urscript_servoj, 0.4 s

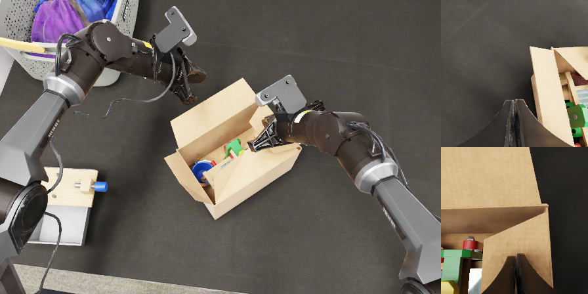R joints 26 108 -79 21 35 -29, 419 -68 152, 39 42 -82, 65 -76 -8, 0. L joints -11 118 -104 -40 57 57, 477 77 207, 29 -62 -73, -83 -54 13, 0. Camera 85 -12 854, 36 4 -93, 12 -99 0
servoj([0.4570, 1.8825, -1.3799, 0.3613, 0.6187, -0.5038]) # right
rq_move(255) # right
servoj([-0.1847, 2.0680, -1.8101, -0.7003, 1.0022, 0.9977]) # left
rq_move(255) # left

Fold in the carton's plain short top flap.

servoj([0.4713, 1.8850, -1.3302, 0.4024, 0.5808, -0.5262]) # right
